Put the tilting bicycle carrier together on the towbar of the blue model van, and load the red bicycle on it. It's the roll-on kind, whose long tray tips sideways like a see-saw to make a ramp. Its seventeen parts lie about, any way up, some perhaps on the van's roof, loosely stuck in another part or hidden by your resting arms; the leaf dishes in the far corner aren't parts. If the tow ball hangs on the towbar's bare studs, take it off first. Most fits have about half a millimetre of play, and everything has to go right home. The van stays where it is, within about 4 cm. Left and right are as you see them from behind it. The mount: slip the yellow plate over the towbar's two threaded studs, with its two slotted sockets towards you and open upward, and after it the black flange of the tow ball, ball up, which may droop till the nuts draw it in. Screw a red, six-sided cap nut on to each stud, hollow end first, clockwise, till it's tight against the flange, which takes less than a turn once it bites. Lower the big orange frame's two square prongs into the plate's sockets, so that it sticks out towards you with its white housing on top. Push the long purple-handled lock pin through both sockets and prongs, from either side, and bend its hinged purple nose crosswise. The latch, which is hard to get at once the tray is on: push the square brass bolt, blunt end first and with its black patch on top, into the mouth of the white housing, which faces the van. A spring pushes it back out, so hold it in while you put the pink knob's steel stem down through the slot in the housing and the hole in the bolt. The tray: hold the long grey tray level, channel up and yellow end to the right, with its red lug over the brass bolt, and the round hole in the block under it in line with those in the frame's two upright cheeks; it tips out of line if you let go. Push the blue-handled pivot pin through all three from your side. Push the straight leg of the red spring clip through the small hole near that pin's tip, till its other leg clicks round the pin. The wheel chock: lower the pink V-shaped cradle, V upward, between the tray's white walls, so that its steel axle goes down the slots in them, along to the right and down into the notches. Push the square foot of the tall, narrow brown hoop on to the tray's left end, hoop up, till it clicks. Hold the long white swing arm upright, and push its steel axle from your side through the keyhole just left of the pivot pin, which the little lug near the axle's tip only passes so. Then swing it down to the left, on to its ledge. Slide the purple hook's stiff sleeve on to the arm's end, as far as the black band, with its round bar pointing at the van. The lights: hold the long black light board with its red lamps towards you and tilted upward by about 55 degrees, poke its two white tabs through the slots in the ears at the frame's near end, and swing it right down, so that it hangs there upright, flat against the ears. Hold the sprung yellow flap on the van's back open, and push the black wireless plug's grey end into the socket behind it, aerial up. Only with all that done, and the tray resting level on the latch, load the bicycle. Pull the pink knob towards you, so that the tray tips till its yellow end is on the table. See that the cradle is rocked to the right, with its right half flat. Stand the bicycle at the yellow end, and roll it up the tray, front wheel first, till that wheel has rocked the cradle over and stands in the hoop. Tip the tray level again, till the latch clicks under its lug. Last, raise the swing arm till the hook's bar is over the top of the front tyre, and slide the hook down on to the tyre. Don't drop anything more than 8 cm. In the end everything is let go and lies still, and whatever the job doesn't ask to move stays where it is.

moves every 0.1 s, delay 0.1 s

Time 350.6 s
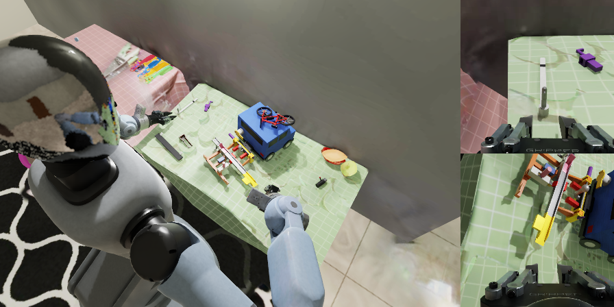C557 R532725356495580559548450572023e535636226 L427773491555551566577500436031e349654428

R502500503502506504500e497509496
R500499505502506505500e497513497
R499498507502506505500e497517497
R498497511503505505500e497522498
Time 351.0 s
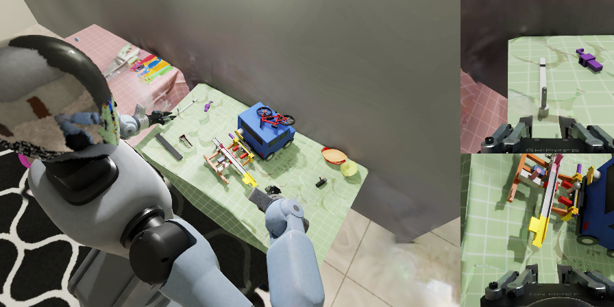C557 R532724359495578563558451565023e535636226 L427773491555551566577500436031e349654428

R492501510502504506500e496529498
R489502512503504508500e496537498
R485501516503504509500e497542499
R482501518503503509500e497546501
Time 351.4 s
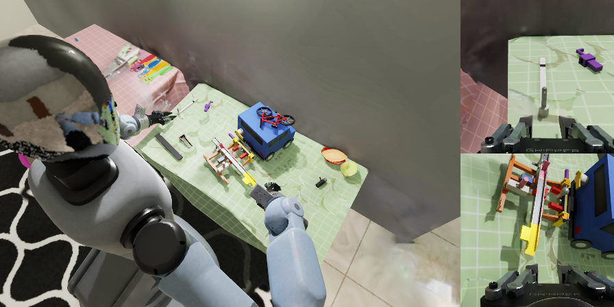C557 R530724362493576565563453562023e537637228 L427773491555551566577500436031e349654428

R480501519502502508500e498548503
R483501516501501506500e497546502
R485498516501500505500e497544502
R485499515501499504500e497542503
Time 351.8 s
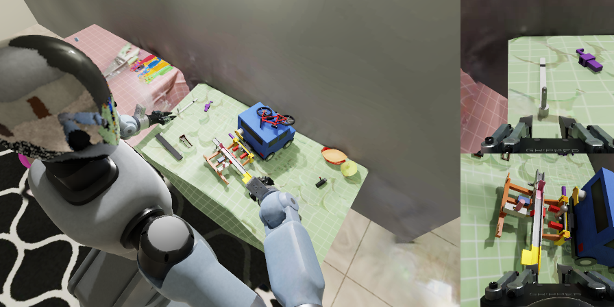C557 R522724370486573567569459559023e541640234 L427773491555551566577500436031e349654428

R485499514500498503500e498540504
R486500512499498503500e499537505
R487499511499498502500e500532506
R489500508498498501500e501527507
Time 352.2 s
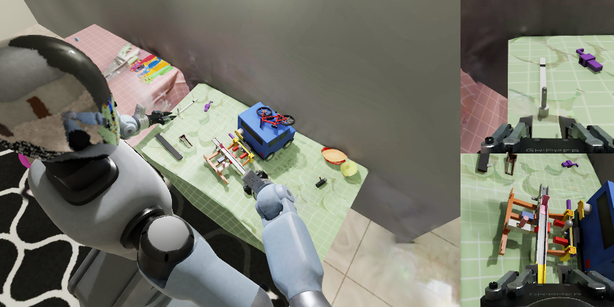C557 R517724374482573566569461561023e544643239 L427773491555551566577500436031e349654428

R489501507498498501500e502521508
R492501506498498500500e503515509
R494502504497498500500e504508509
R497502503497498499500e505501510
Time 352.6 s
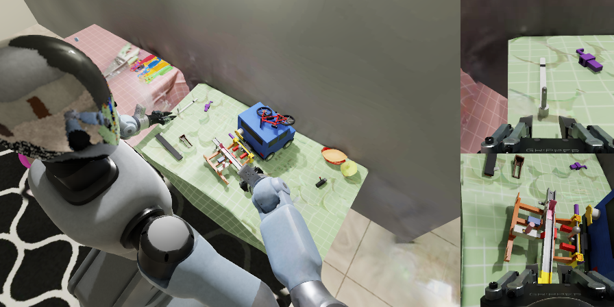C557 R513725376480575563567464565023e547644243 L427773491555551566577500436031e349654428

R499502501497499498500e506494511
R501502499497499498500e506489511
R501502499497499498500e506487510
R503502498497499498500e505488509
